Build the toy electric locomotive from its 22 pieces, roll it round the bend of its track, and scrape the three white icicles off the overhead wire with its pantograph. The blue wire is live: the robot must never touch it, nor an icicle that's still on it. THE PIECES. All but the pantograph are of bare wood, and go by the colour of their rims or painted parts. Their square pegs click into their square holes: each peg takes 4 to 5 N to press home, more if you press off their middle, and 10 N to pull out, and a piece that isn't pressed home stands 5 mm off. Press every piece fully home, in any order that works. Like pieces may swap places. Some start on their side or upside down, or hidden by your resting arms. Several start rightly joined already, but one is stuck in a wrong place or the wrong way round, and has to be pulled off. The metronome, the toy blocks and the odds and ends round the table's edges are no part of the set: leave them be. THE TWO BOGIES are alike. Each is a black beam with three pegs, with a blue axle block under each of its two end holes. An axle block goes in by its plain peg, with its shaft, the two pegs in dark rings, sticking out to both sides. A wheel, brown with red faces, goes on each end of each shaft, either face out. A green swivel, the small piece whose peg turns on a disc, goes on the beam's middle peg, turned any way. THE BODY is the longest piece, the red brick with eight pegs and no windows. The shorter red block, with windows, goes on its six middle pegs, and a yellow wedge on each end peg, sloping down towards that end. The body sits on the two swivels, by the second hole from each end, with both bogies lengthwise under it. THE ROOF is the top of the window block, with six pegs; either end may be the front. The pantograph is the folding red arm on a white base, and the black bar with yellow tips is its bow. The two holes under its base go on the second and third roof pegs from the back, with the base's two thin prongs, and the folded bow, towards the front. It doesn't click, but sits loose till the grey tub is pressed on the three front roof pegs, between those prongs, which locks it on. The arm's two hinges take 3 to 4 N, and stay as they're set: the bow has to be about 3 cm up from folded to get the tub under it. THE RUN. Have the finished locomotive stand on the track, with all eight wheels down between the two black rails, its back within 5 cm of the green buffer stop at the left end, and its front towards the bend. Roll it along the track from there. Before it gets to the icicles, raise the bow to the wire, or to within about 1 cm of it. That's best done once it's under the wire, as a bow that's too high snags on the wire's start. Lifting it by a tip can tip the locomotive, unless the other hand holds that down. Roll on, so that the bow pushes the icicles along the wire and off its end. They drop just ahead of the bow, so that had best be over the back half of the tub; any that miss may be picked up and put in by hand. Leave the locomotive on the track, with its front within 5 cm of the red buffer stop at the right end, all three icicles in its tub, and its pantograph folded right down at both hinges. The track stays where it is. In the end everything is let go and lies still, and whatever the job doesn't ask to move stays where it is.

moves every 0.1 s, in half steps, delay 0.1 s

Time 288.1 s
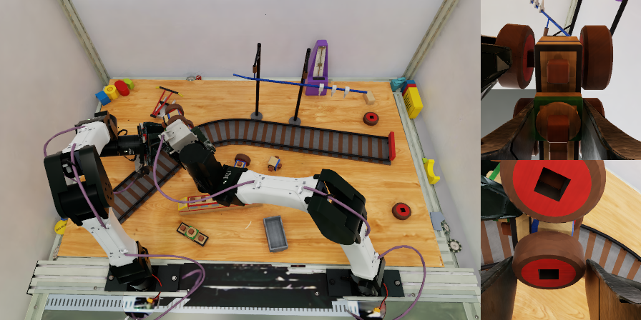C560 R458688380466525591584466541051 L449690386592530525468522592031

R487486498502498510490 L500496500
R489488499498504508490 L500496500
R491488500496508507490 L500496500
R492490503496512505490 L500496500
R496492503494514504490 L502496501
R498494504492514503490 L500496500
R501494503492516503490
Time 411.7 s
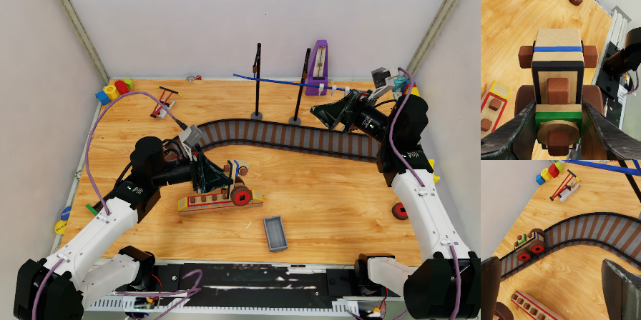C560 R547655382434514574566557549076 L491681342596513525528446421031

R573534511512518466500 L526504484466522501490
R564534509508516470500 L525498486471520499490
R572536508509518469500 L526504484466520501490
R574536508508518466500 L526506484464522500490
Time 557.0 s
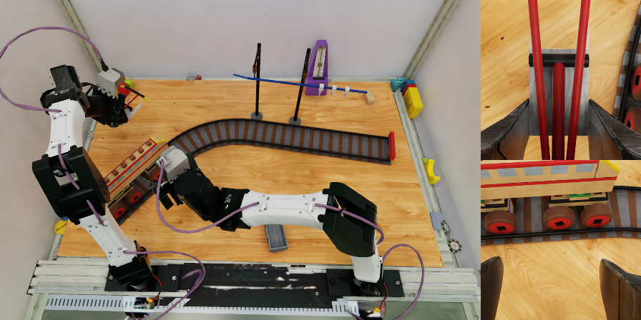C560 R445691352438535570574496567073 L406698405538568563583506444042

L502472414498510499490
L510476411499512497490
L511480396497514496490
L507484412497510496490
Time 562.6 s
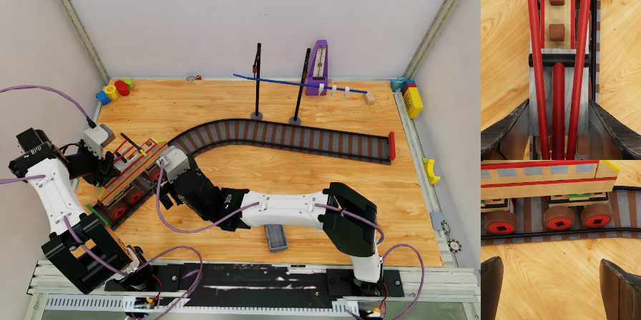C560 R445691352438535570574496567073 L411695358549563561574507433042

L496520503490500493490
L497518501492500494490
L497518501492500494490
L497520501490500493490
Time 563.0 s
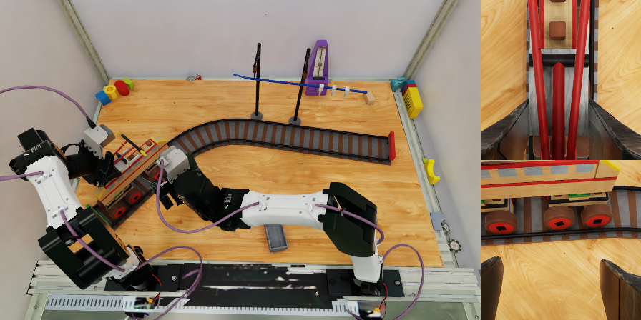C560 R445691352438535570574496567073 L411697359550563559574504433042

L499514502494500495490
L500508500495500497490
L500504500
L498504499
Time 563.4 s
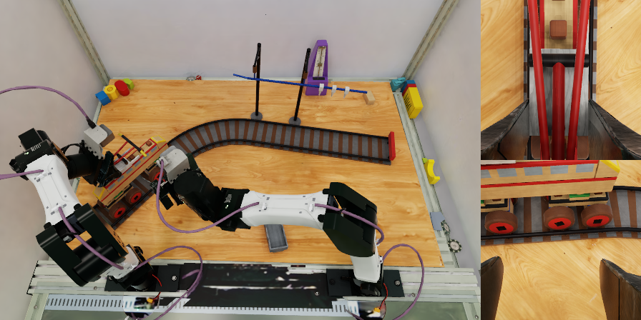C560 R445691352438535570574496567073 L411698359551563558574502433042

L498504499
L498504499
L498504499
L498504499
L498504499
L500504500
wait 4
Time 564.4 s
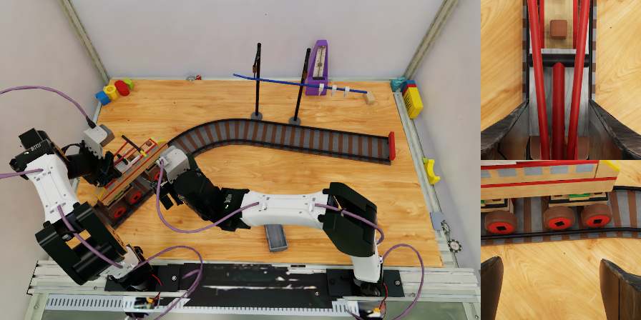C560 R445691352438535570574496567073 L411698359552563558574501433042

L498502499
L497506501500498500490
L495514496497498501490
L495520491493498501490
L495520491493498501490
L495526487490498502490
L496530485488498501490
L495534482487498503490
L494536479485496504490
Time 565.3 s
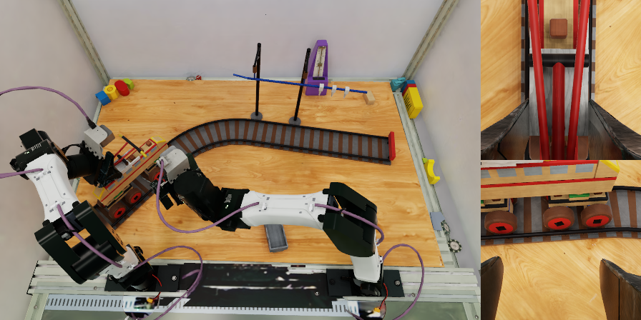C560 R445691352438535570574496567073 L411699359552564557574500433042

L494538477483496503490
L494540475482496505490
L494540475482496505490
L494540475482496505490
L493540474482496505490
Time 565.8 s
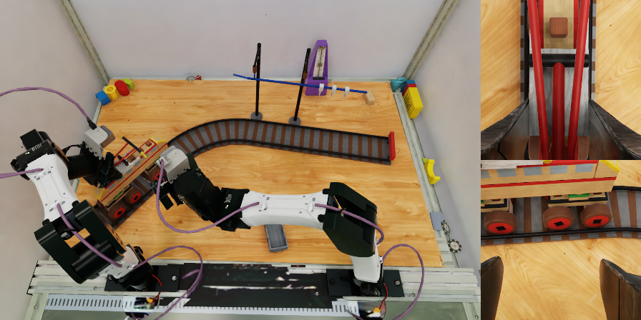C560 R445691352438535570574496567073 L411700359552564557574500433042

L493540474482496505490
L492540476482496505490
L492540476482496505490
L492540476482496505490
L492540476482496505490
L492540476482496505490
R496496505505496512460 L492540476482496505490
R489490508511492523460 L492540476482496505490
R485486513517488533469 L492540476482496505490
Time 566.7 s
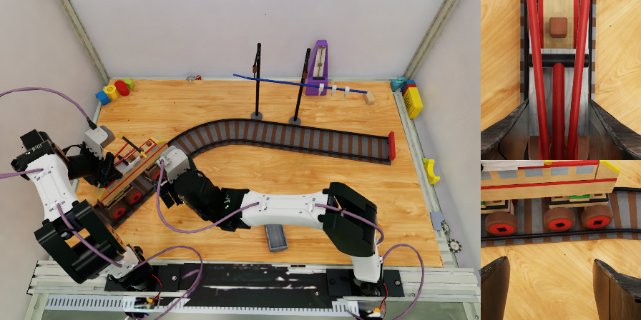C560 R445690352437533570574497568049 L411700359552563557574499433042

R482480518523484536495 L492540476482496505490
R472470526523486534500 L492540476482496505490
R466474528520488528500 L492540476482496505490
R463492524515490519500 L492540476482496505490
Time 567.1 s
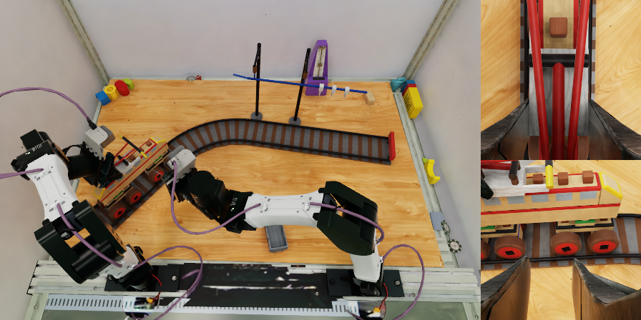C560 R444687354430517569571503571031 L411700359552563557574499433042

R467510517511492510500 L492540476482496505490
R470512516507494504500 L492540476482496505490
R472502515505496503500 L492540476482496505490
R471496517505496503500 L492540476482496505490
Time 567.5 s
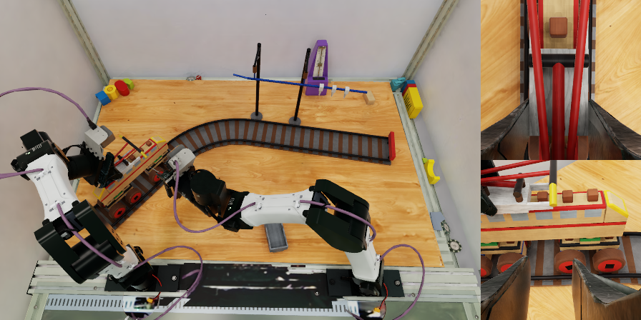C560 R441687356427511568569504573031 L411700359552563557574499433042

R472500520 L492540476482496505490
R472510520 L492540476482496505490
R476516517 L492540476482496505490
R480518513 L492540476482496505490
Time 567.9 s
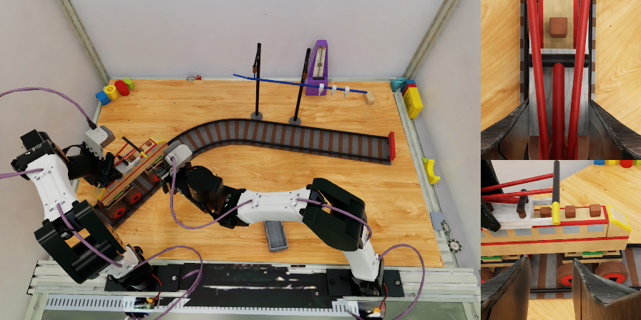C560 R439685358427509568568505573031 L411700359552563557574499433042

R487516509 L493540474482496505490
R488516507 L493540474482496505490
R488516507 L492540476482496505490
R488516507 L492538476482496505490
R487516509 L492538476482496505490
R488516507 L492538476482496505490
R488516507 L492538476482496505490
R489518508 L492538476482496505490
R489518508 L492538476482496505490
R489518508 L492536476482496505490
R489518508 L492538476482496505490
R489518508 L492538476482496505490
R489516508 L492538476482496505490
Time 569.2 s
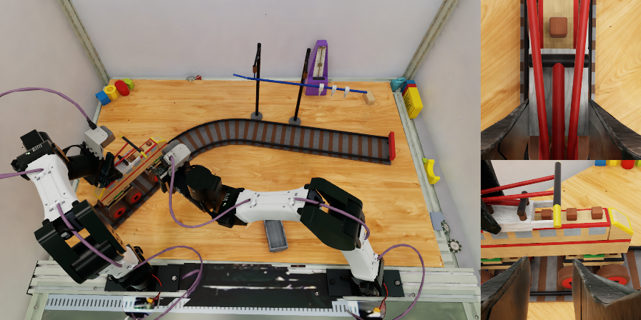C560 R438685359427509567568505573031 L411700359552563557574500433042

R493510505 L492538476482496505490
R495500502 L492538476482496505490
R498494499 L492538476482496505490
R498494499 L492538476482496505490
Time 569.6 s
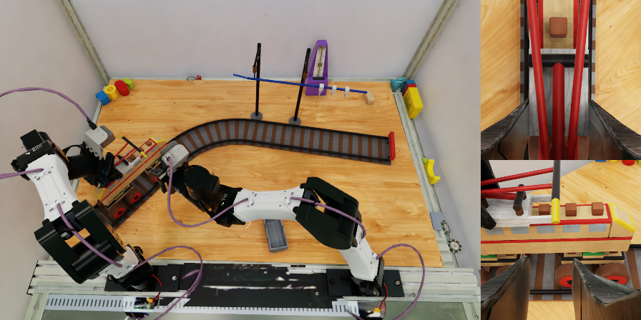C560 R437688360426510567567504574031 L411700359552563557574500433042

R498496499 L492536476482496505490
R498496499 L492538476482496505490
R498496499 L492538476482496505490
R498496499 L492538476482496505490
R498496499 L492538476482496505490
R498496499 L492538476482496505490
L492538476482496505490
L492538476482496505490
L492538476482496505490
L492538476482496505490
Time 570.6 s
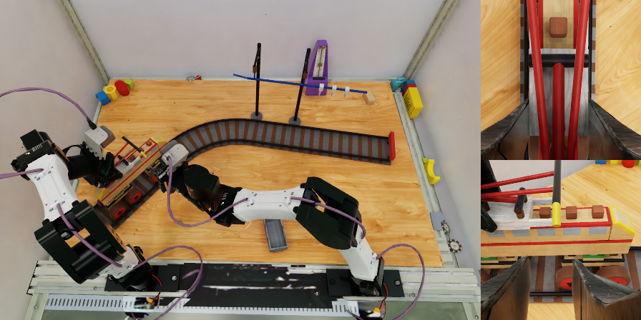C560 R437687360426509567567504574031 L411700359552563557574500433042

L492536476482496505490
R488500512 L492538476482496505490
R474500525 L492538476482496505490
R475502523 L492538476482496505490
R478512527499502497500 L492538476482496505490
R483522525496502494500 L492538476482496505490
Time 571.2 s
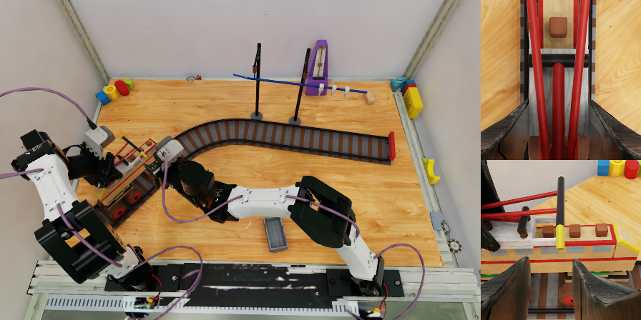C560 R433684362426506567567505574031 L411700359552563557574500433042

R479520525496502494500 L492538476482496505490
R488520521496502494500 L492538476482496505490
R491520518496500494500 L492538476482496505490
R493518514496500494500 L492538476482496505490
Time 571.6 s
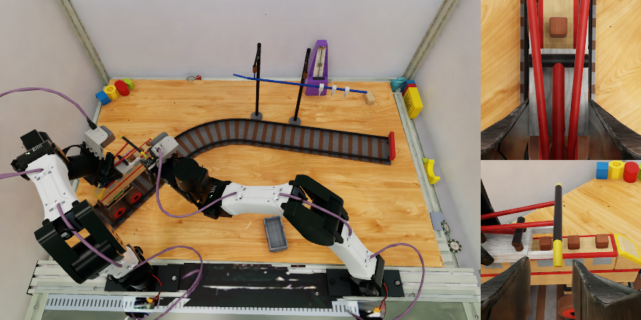C560 R430685365427506568568505573031 L411700359552563557574500433042

R490516515496500494500 L492538476482496505490
R490518515496500494500 L492538476482496505490
R490520515496500494500 L492538476482496505490
R490520515496500494500 L492538476482496505490
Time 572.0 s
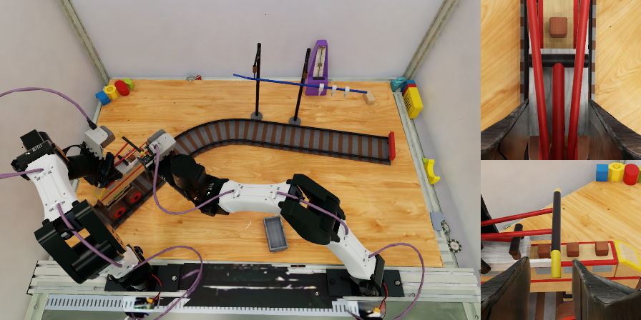C560 R428685367427505568568505573031 L411700359552563557574500433042

R494520513496500494500 L492538476482496505490
R498520508496500494500 L492538476482496505490
R502518505496500494500 L492536476482496505490
R503516504495500496500 L492538476482496505490
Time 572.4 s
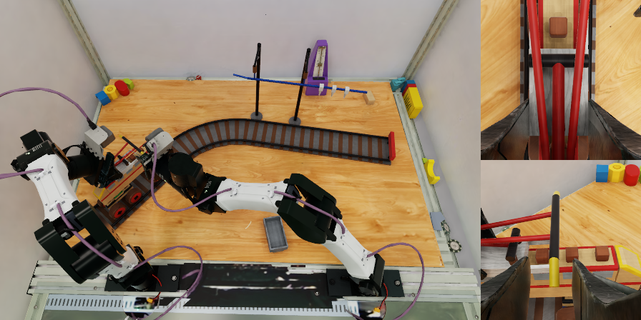C560 R426685369427506568568505573031 L411700359552563557574500433042

R503516504495500496500 L492538476482496505490
R503516504495500496500 L492536476482496505490
R503516504495500496500 L492536476482496505490
R503516504495500496500 L492538476482496505490
R503514504 L492538476482496505490
R501512503 L492538476482496505490
R500508500 L492536476482496505490
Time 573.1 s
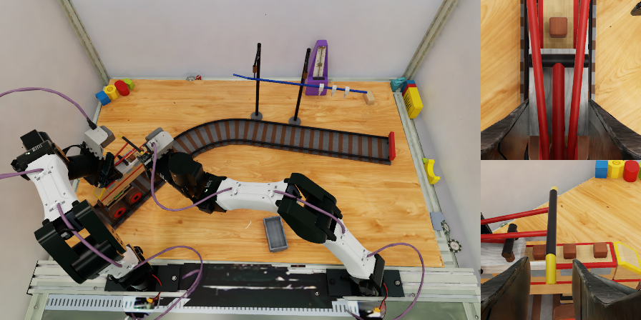C560 R427686369427508568568504573031 L411700359552563557574500433042

R499504497 L492538476482496505490
L492538476482496505490
L492538476482496505490
L492536476482496505490
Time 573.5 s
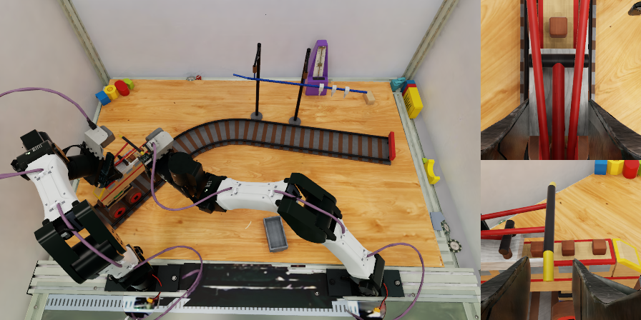C560 R427687369427509568568504573031 L411700359552563557574500433042

R499498497499500502470 L492538476482496505490
R499500497499500502470 L492538476482496505490
R499498497499500502480 L492538476482496505490
R498500499499500502494 L492538476482496505490
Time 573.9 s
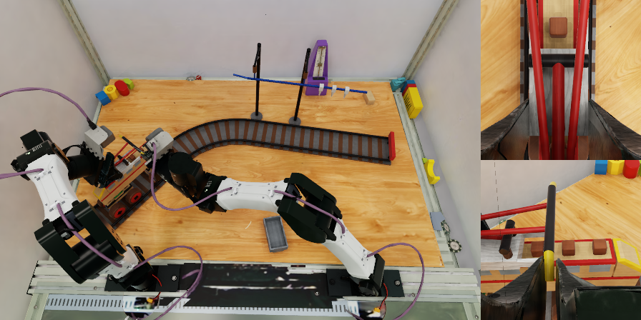C560 R427687369427509568568504573007 L411700359552563557574500433042

R498500499499500502494 L492538476482496505490
R498498499499500502494 L492538476482496505490
L492538476482496505490
L492538476482496505490
L492538476482496505490
L492538476482496505490
L492538476482496505490
L492538476482496505490
L492538476482496505490
L492538476482496505490
R499476497506500505494 L492538476482496505490
R497454496511500510494 L492538476482496505490
R498432495516500512494 L493536474482496505490
R498410495522500518494 L493538474482496505490
R496400494530502511494 L492538476482496505490
R495390488538502501494 L492538476482496505490
R492382485545502495494 L493538474482496505490
R491380478546502492494 L494538475482496505490
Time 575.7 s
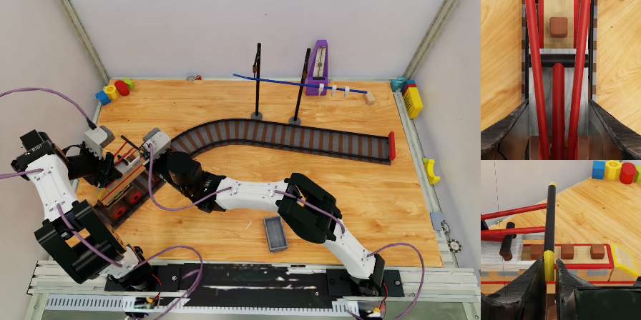C560 R426685369427508568568497574007 L410700359552563558574500433042

R491382473546500492494 L494538475482498505490
R488384470546500492494 L497538474482498505490
R487386467547500490494 L497538474482498505490
R485388463547500490494 L497538474482498505490
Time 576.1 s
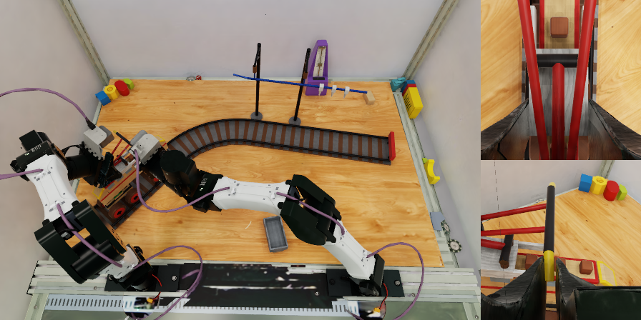C560 R424680368428507569566478572007 L410700359552563558575500434042

R484392461546498489494 L496538476482498505490
R481396457546498489494 L496538476482498505490
R478402454544498488494 L496538476482498505490
R477406451544496488494 L496538476482498505490
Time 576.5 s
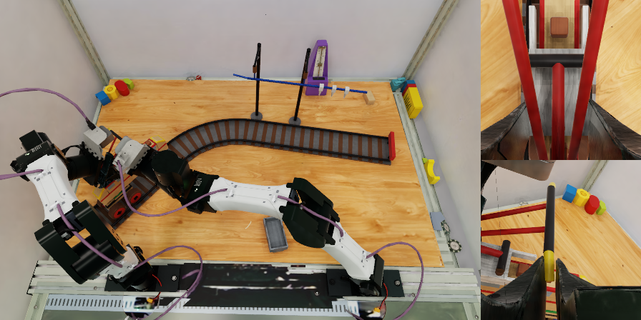C560 R422675365428505569562458567007 L410700359552563558575500434042

R481416457535496497494 L494538475482498505490
R487426463525496503494 L494538475482498505490
R490432466518494509494 L494538475482498505490
R491436469514494512494 L496538476482498505490
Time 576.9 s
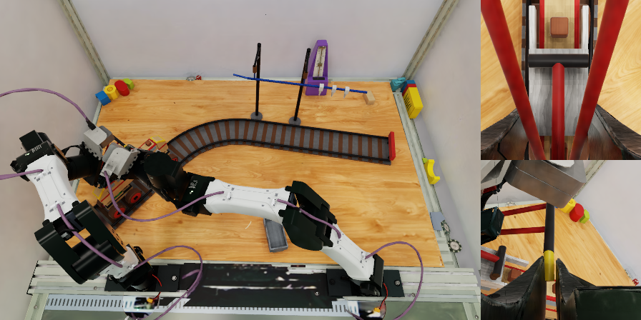C560 R420671363429504570557446562007 L410700359552563558575500433042

R490436471514494513494 L496538476482498505490
R490436471514494513494 L496538476482498505490
R492436471514494513494 L496538476482498505490
R492438471514494513494 L496538476482498505490
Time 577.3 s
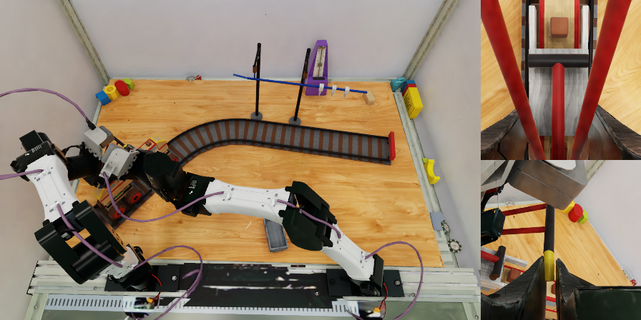C560 R420671362429504570557445561007 L410700359552563558575500433042

R495452478510496512494 L496538476482498505490
R497462483506498510494 L494538475482498505490
R497470487505500509494 L494538477482498505490
R499474488503500508494 L494538477482498505490
R500478491501500507494 L496538476482498505490
R501484494499502506494 L496538476482498505490
R503490495499502506494 L496538476482498505490
R504494497497502505494 L496538476482498505490
R504500500496504505494 L495538478482498505490
R504502500496504505494 L496538476482498505490
R504502500496504505494 L494538475482498505490
R504502500496504505494 L494538477482498505490
R504502500496504505494 L496538476482498505490
R504502500496504505494 L496538476482498505490
L496536476482498505490
L495538478482498505490
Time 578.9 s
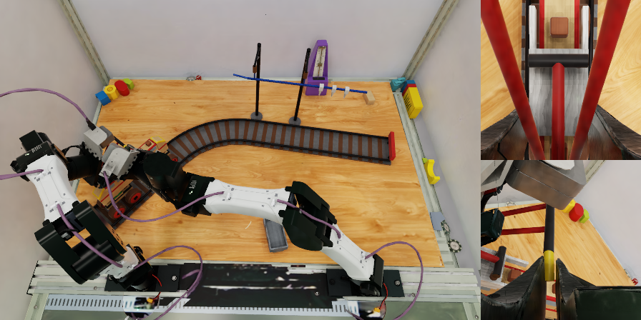C560 R420671363429504570558446562007 L410700359552563558575500433042

L495538478482498505490
L495536478482498505490
L494538477482496505490
L494536477482496505490
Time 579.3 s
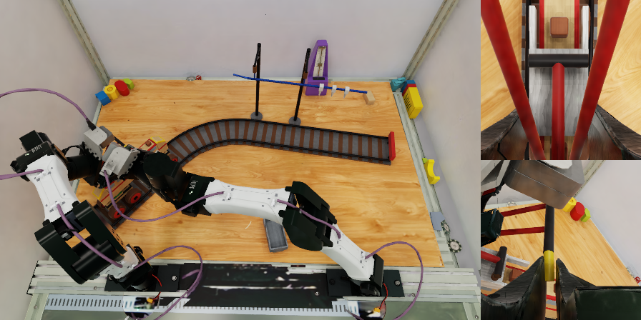C560 R421671363429504571559448562007 L410700359552563558574500433042

R504520502496500494494 L494538477480496504490
R503542504490500488494 L494538477480496504490
R505560504488500483494 L495536478480496504490
R505576507486500478494 L494538477480496504490
R507580508483500480494 L494536477480496504490
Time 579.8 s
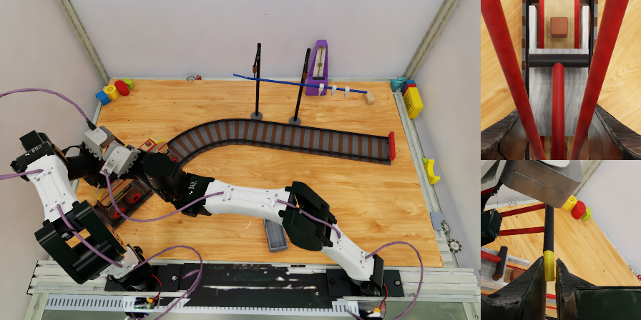C560 R421672363430505571560449562007 L410700359552563558574500433042

R508584511481500484494 L494538477480496504490
R507582508482498482494 L494536477480496504490
R505580503486496480494 L494536477480496504490
R504576500489496477494 L494536477480496504490
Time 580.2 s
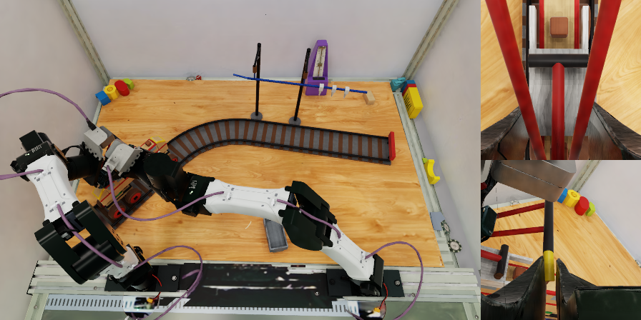C560 R421673364431506572562454563007 L410700359552563558574500433042

R503574499492494476494 L494536475480496504490
R503574499492494476494 L496536476480496504490
R503572499492494476494 L494536477480496504490
R501572498493494474494 L494536475480496504490
